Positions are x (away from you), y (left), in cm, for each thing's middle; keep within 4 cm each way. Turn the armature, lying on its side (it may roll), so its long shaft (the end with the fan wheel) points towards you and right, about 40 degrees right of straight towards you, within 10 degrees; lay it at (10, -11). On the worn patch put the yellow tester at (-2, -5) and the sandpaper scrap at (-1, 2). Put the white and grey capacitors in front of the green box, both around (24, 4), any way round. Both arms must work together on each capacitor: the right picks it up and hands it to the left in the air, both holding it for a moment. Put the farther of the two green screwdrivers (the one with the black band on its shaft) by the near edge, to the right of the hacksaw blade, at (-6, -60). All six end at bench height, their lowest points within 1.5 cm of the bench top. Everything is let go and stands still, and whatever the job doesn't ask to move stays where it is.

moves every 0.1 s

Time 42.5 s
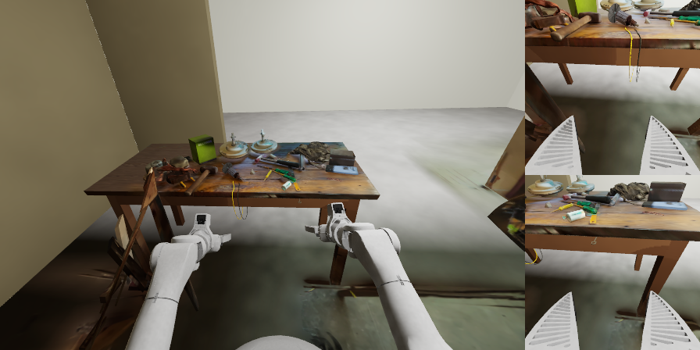C529 R551659415496561579600498507119e546601268 L437660414497566575600501503119e432602263 E500530

R495497498500498500460 L497496499500501500460 E497499
R491494497500497500460 L493492498499503500460
R479488491500493500460 L484481495499507500460
R470483487500490500469 L477471494499509500473
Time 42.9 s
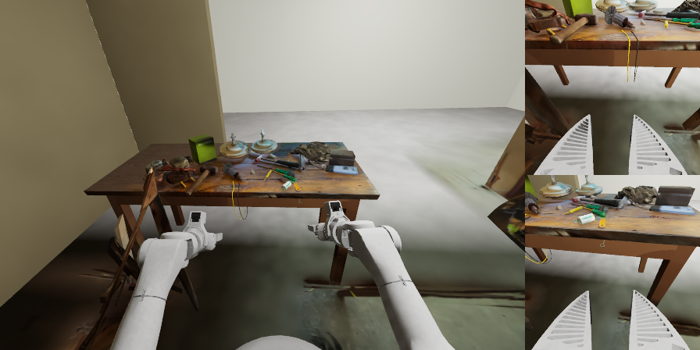C529 R545655414490561579599498513058e548602267 L434655413503567574600500496059e425600263 E500530

R462477483500486500476 L468461492498511501481
R457474481500484500495 L465456490497514501500
R456472480501484500500 L460452491498515502500
R455472479501484500500 L458452491498514502500
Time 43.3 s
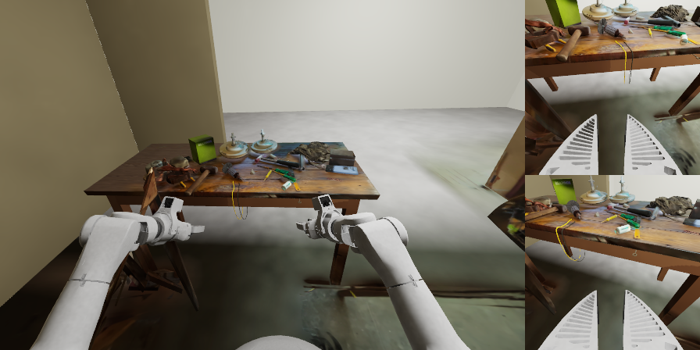C529 R528644406474560576594498534042e554603265 L423639409518569570597499477047e404589264 E500530

R454472479500484500500 L459453490498514502500
R455471481500483500500 L458453491498514502500
R455468483501483500500 L457454491498514502500
R456468483502484499500 L457452491498514502500
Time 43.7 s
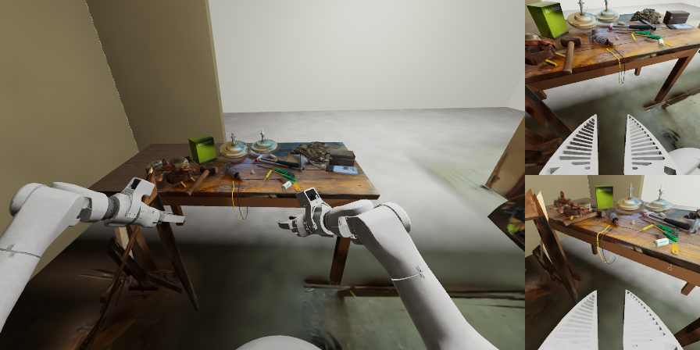C529 R509633398457560568583498555042e560602268 L411622403532572562590498457047e386571264 E500530

R474480490501491499500 L471470496499508502500
R493491498500497500500 L485487501
hold
hold
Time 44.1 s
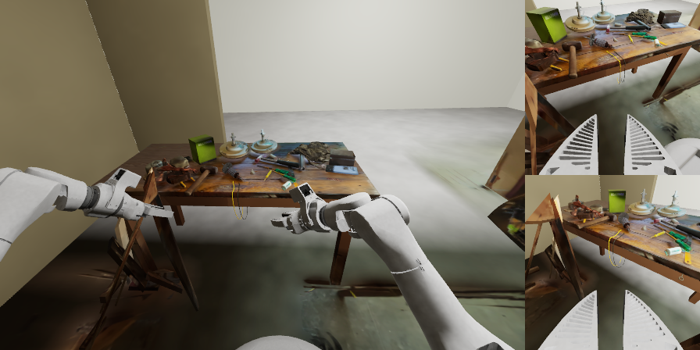C529 R505629396453559566580497560042e561602270 L405616403533573560588499453047e381563264 E500530

hold
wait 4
B505501500
B510502499
B514502498
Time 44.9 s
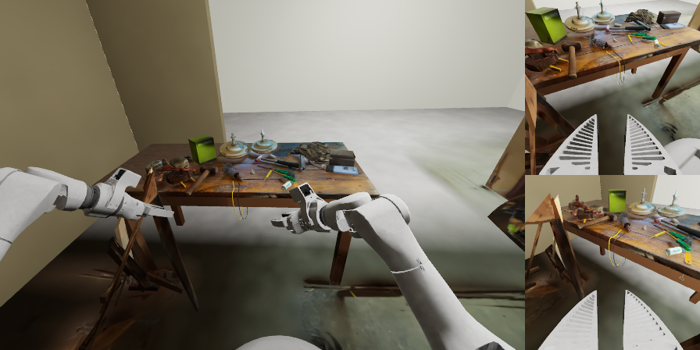C529 R505629397453559565580498560042e561602271 L406616403533573560588499453047e381563265 E500530

B518503497
B520504497
B521505497
B522506498
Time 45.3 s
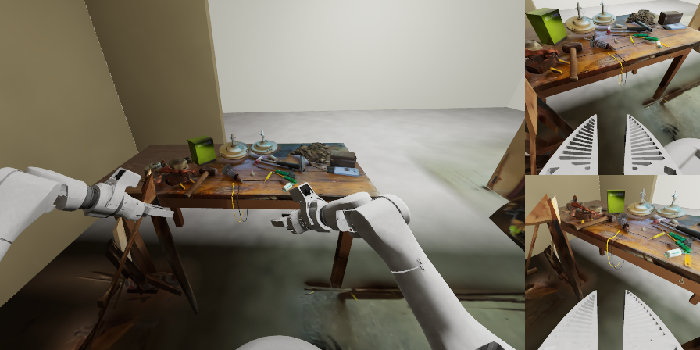C530 R510634394453559565580498560042e567606268 L410621400533573560588499453047e386568261 E500530

B522506497
B522506497
B522506497
B522505497
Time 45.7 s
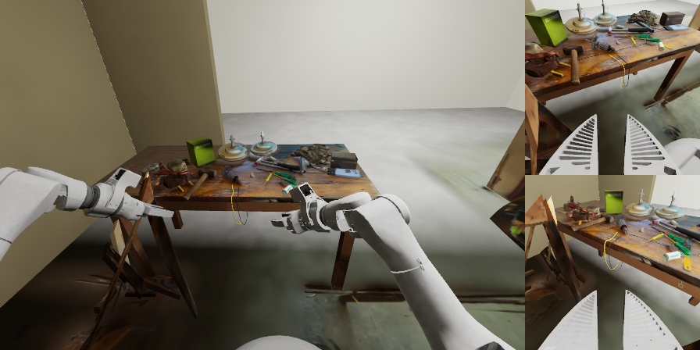C530 R510632396453559565580498560042e566605270 L410619402533573560588499453047e386566264 E500530

B521505497
B521505497
B521505497
B522506497
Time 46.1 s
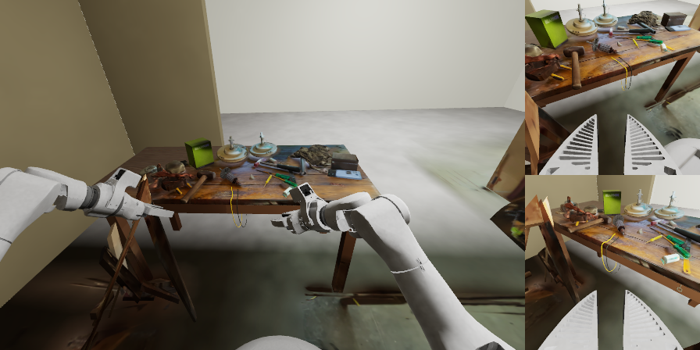C530 R513628397452559565580498561042e571601271 L413615402532573561589499454047e391562264 E500530

B522506497
B522506497
B522506497
B522506496
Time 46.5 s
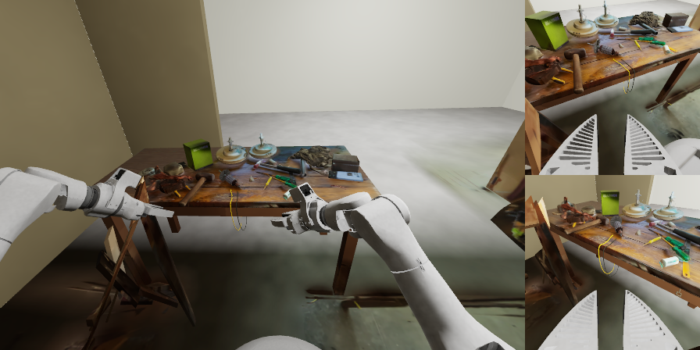C530 R507633394453559565580498560042e563606268 L408620401533573560588499453047e383567263 E500530

B522505496
B522505497
B521505497
B521505497
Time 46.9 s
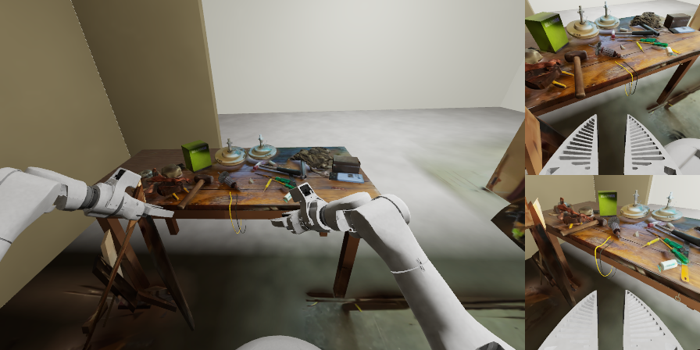C529 R509633398453559566581498559042e564605272 L409620406533573560588499452047e384567267 E500530

B521506497
B521506497
B522506497
B522506497
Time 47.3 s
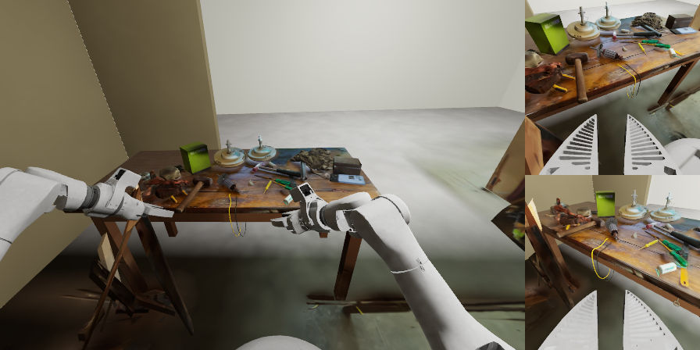C529 R509632396452559565580498560042e567605270 L410619402532573561589499454047e387566263 E500530

B522506497
B522505496
B522505496
B522505497
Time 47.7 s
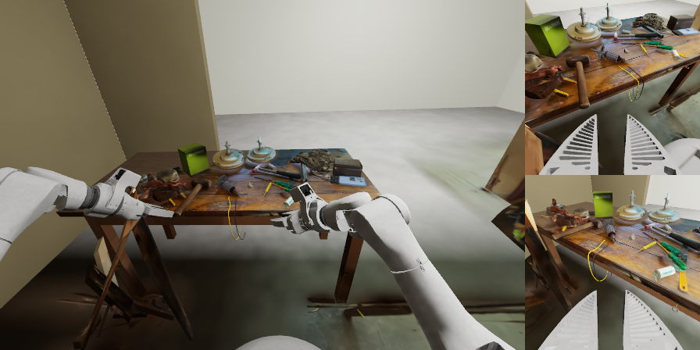C530 R506630393453559565580498560042e563603267 L407617400533573560588499453047e383564261 E500530

B521506497
B521506497
B521506497
B521506497
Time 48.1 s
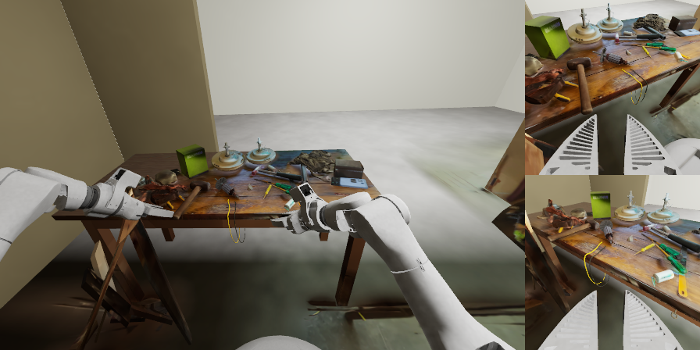C530 R509633393454559566581498559042e564605267 L410620401534573560588499452047e384567263 E500530

B522505497
B522505497
B522505497
B522506497
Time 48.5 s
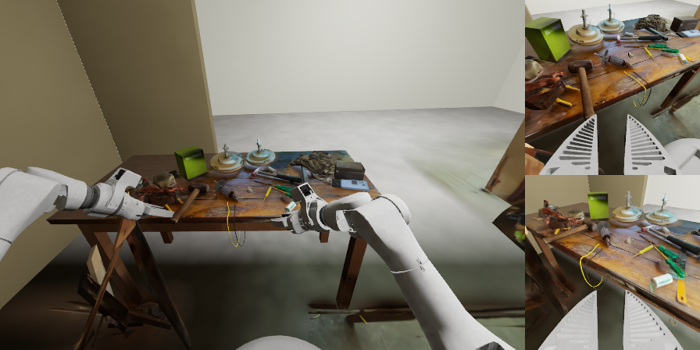C529 R508631397453559565580498560042e564603271 L409618404533573560588499453047e384565266 E500530

B522506497
B522506497
B522506496
B521506496
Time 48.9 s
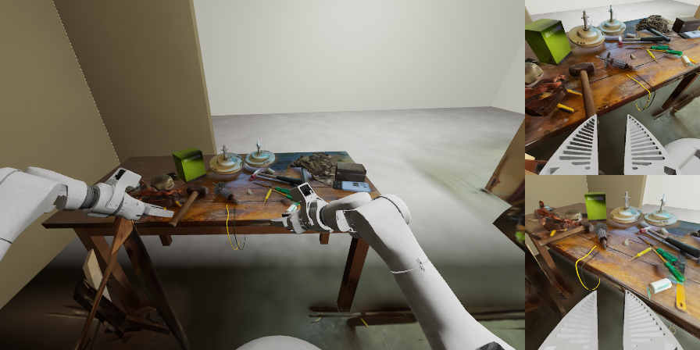C529 R510631396453559565580498560042e566603270 L410618403533573560588499453047e386565264 E500530

B521505497
B521505497
B521505497
B522506497
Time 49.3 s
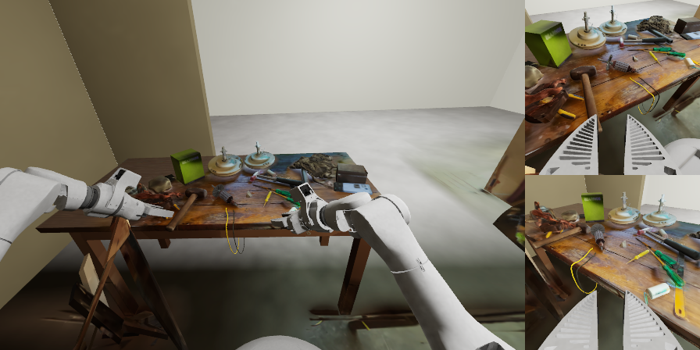C530 R506629393453559565580498560042e563601268 L406616400533573560588499453047e382563261 E500530

B522506497
B522506497
B522506497
B521506497
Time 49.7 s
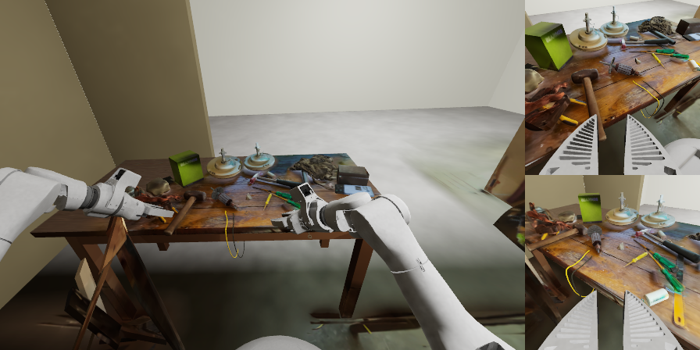C530 R510633397453559566581498559042e565605270 L410620404533573560588499452047e385567266 E500530

B521505497
B521505496
B521505497
B522506497
